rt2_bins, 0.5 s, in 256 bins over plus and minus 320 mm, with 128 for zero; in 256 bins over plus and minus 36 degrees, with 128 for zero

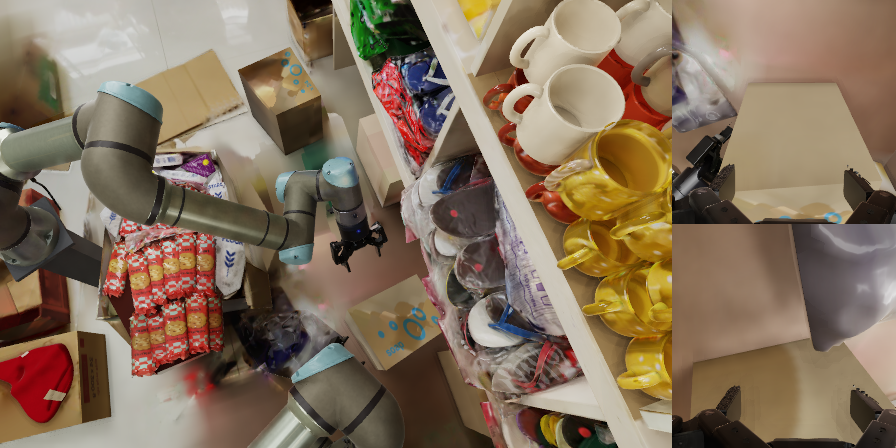R 491 -248 -321, 64 18 -75, 9 95 31, 88. L 642 -89 -81, -12 -52 -85, 98 -22 0, 88. Camera 412 -260 1087, 19 25 -95, 78 -62 0

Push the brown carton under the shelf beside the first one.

0 135 128 127 128 128 128 0 128 128 128 128 128 128 0
